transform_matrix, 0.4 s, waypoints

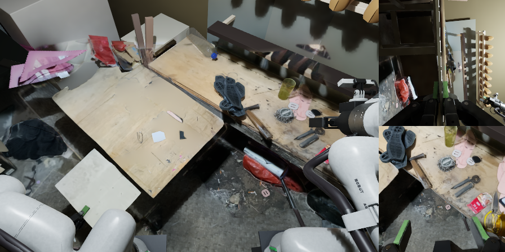R 349 -367 398, 48 2 -88, -3 -100 -4, 85. L 190 522 -26, 82 -57 4, -3 4 100, 4. Camera -1 52 1046, 48 1 -88, -3 -100 -2
right matrix: 0.878 -0.027 0.478 0.349 -0.040 -0.999 0.019 -0.367 0.477 -0.036 -0.878 0.398; gripper: 0.085
left matrix: 0.576 -0.027 0.817 0.190 0.818 0.035 -0.575 0.522 -0.013 0.999 0.043 -0.026; gripper: 0.004

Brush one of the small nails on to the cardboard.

right gripper: 0.086
left matrix: 0.578 -0.034 0.815 0.189 0.816 0.032 -0.577 0.513 -0.007 0.999 0.046 -0.018; gripper: 0.000
